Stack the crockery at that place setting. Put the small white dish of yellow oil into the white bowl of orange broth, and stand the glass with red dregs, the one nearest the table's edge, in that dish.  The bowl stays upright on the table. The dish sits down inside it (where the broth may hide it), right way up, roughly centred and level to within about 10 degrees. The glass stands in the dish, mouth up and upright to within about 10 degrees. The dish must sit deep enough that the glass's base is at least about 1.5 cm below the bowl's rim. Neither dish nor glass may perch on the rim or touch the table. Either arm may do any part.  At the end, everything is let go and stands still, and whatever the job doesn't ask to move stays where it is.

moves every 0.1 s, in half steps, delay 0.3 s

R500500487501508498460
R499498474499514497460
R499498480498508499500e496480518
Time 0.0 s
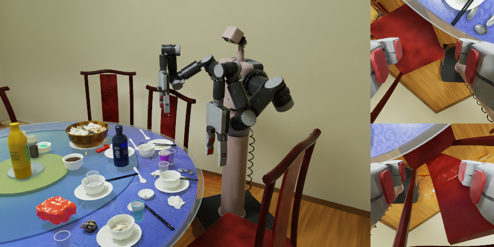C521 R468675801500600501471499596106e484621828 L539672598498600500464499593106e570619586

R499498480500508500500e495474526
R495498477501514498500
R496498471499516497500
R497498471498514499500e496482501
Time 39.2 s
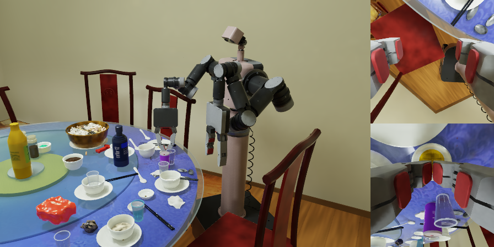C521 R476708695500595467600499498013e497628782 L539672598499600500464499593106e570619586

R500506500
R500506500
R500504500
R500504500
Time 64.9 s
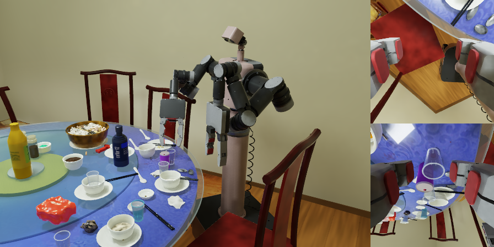C521 R484688675495586449599499488072e499628780 L539672598498600500464499593106e570619586

hold
hold
hold
hold
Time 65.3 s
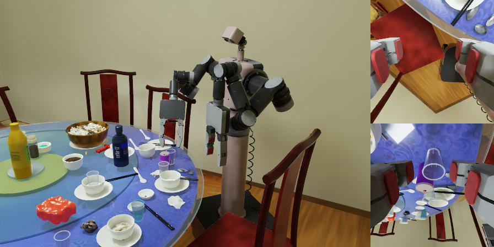C521 R484689675495586449599499489072e499628780 L539672598498600500464499593106e570619586

hold
R500508494
R500514489500498500500
R501514490
R501512490
R501510490
R502508494
R501508496
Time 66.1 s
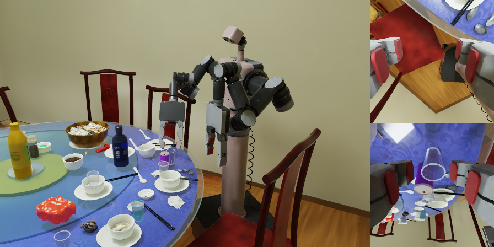C521 R484691673495586449599499490072e500629779 L539672598498600500464499593106e570619586

R499508496
R499508496
R499508496
R499506496
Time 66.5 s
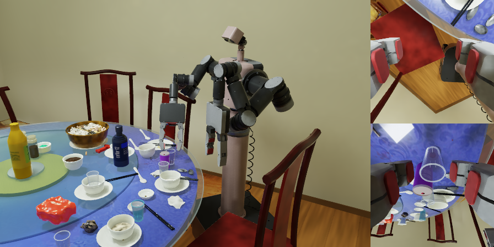C521 R484693672495586449599499490072e501629778 L539672598498600500464499593106e570619586

R501506496
R501506496e510504491
R501504498e509502493
R501502496
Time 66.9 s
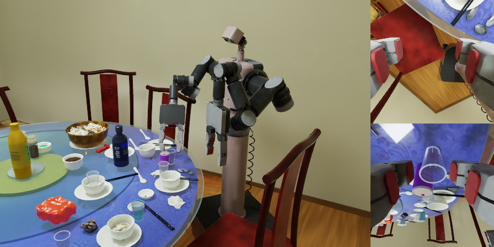C521 R484695671496586449599499490072e501629777 L539672598498600500464499593106e570619586

R499504497
R501504498
R501504498
R499504497
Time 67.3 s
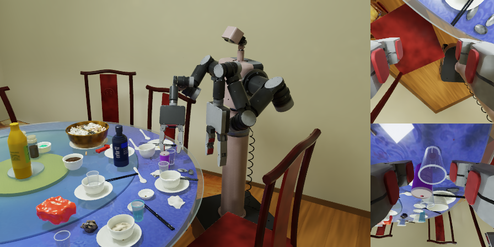C521 R484696670495586449599499490072e502630777 L539672598498600500464499593106e570619586

R499504497
R501504498
R501504498
R501504498
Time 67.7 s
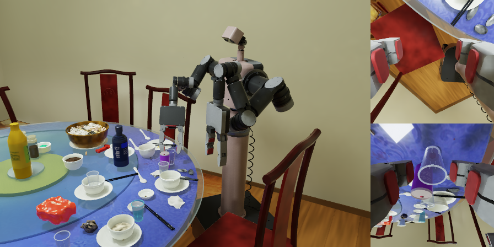C521 R484696670496586449599499490072e502630776 L539672598498600500464499593106e570619586

R501504498
R499504497
R501504498
R501500498502498501475
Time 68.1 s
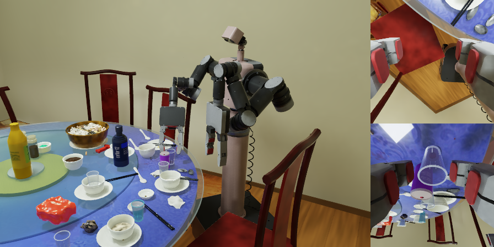C521 R484697669496586449599499490072e503630776 L539672598498600500464499593106e570619586

R500500500500498500475
hold
hold
hold
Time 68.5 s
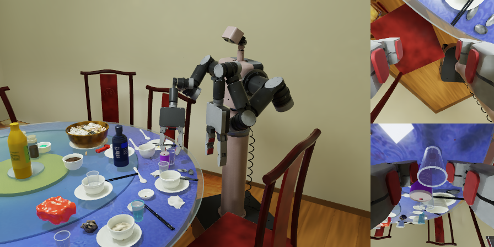C521 R484698669496586450600499490052e503630776 L539672598498600500464499593106e570619586

hold
hold
hold
hold
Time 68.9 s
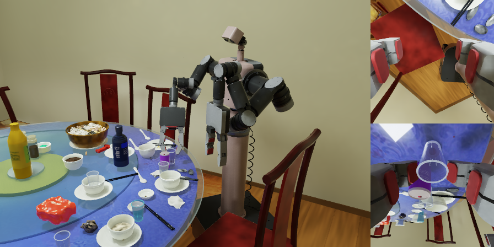C521 R484697668496586449600499491047e503630776 L539672598498600500464499593106e570619586

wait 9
R501476504501502498500
R501452509501504498500
R491428514500508500500
R481420523499510497500
R477444517499508497500
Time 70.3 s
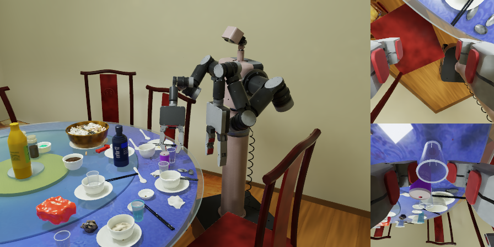C521 R484695670496586450600499490048e502628776 L539672598498600500464499593106e570619586

R479478512
R476490513500504500500
R476490513499504497500
R476490513499504497500e481484517
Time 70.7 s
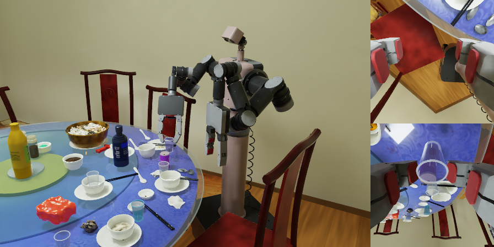C521 R481682673495586449599497485048e500623776 L539672598498600500464499593106e570619586

R476488513500504500500e481482517
R474490514500504500500
R476494513500504500500
R474496514500504500500
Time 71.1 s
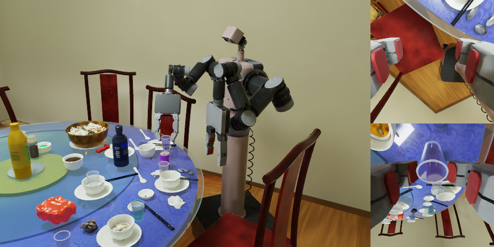C521 R476680676494586449598496482048e497621778 L539672598498600500464499593106e570619586

R474498512501504498500
R474498512501504498500
R476496513498504499500
R476498513498504499500e485490518
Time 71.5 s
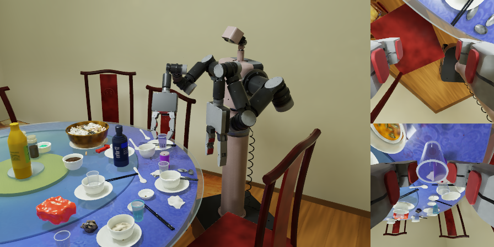C521 R471679679493586450598495479048e495619781 L539672598498600500464499593106e570619586

R476500513501504498500e486484514
R476498513
R477496511500504500500
R474496512
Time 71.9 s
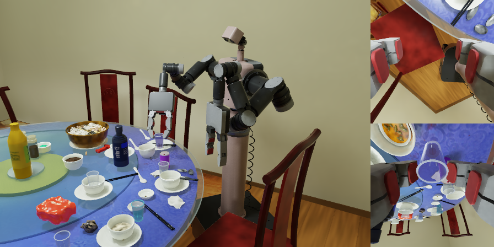C521 R466679681493586449597494476048e493618783 L539672598498600500464499593106e570619586

R476498513501504498500
R476498513
R474496512498504499500
R474498514
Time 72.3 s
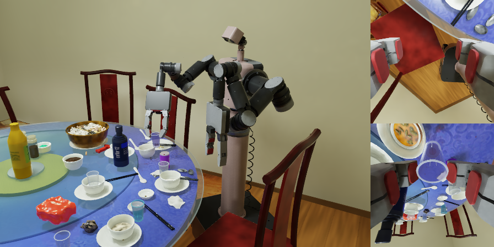C521 R461678684492586450596493473048e492616785 L539672598498600500464499593106e570619586

R476498515501504498500
R479498512
R480500508500504500500
R477504511
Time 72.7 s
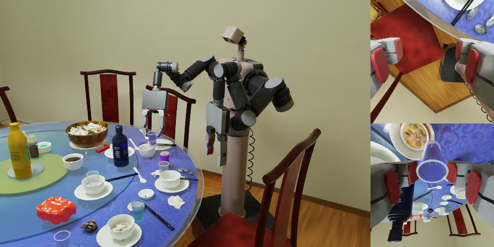C521 R456678687491586450595492471048e491615786 L539672598498600500464499593106e570619586

R476506513499504497500
R476506513
R476504513500504500500
R484502509
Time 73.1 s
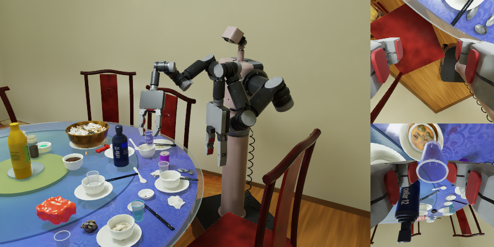C521 R451678689491586450594492468048e490613787 L539672598498600500464499593106e570619586

R495510502
R497516501
R499518502
R499518502
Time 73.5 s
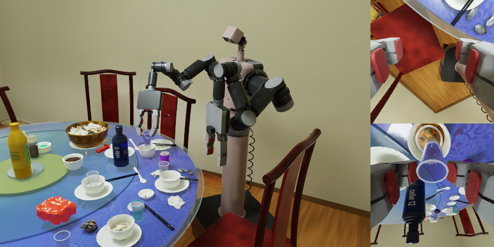C521 R447679691490586450594491466048e489613788 L539672598498600500464499593106e570619586

R499514502
R499512502
R498512499
R498512499
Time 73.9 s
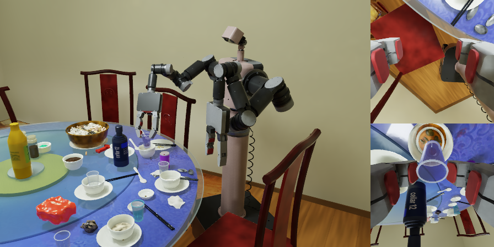C521 R447683691490586450593491466048e489615789 L539672598498600500464499593106e570619586

R499510502501502498500
R501508503
R501506498
R501506498
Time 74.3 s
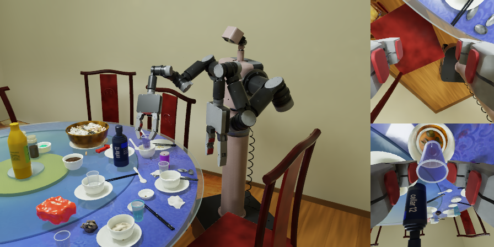C521 R446685691490586450593491466048e489617789 L539672598498600500464499593106e570619586

R500506500
R500506500
R500504500
R502506501
